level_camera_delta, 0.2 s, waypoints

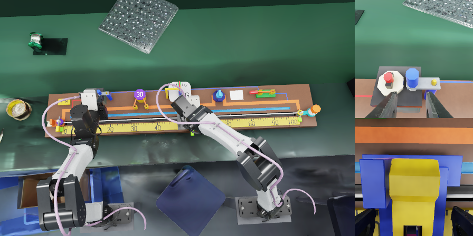R 59 1031 280, 0 96 27, 100 -1 6, 70. L -320 948 346, -4 48 88, 100 0 4, 25. Camera 1084, 0 96 27, 100 0 0

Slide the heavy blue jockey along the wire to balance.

R501496503502501501501 L500500500500500500499
